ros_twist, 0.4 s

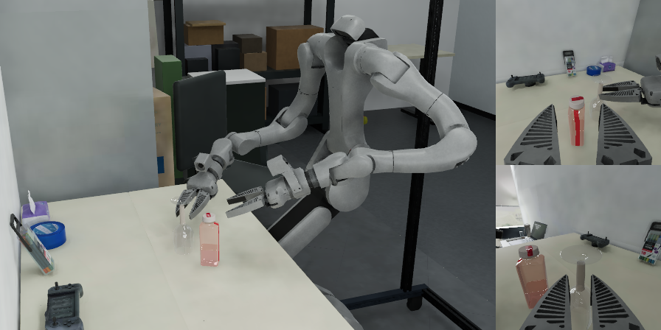R 575 52 126, 61 73 -31, 77 -64 1, 40. L 466 192 190, 87 -32 -37, -34 -94 0, 83. Camera 947 1693 898, -31 -89 -34, -94 33 0

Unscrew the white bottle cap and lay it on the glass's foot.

right_twist: {linear: {x: -0.096, y: -0.110, z: 0.040}, angular: {x: 0.02, y: -0.01, z: 0.26}}
right_gripper: {position: 0.073}
left_twist: {linear: {x: 0.087, y: -0.031, z: -0.032}, angular: {x: -0.02, y: 0.03, z: 0.02}}
left_gripper: {position: 0.071}
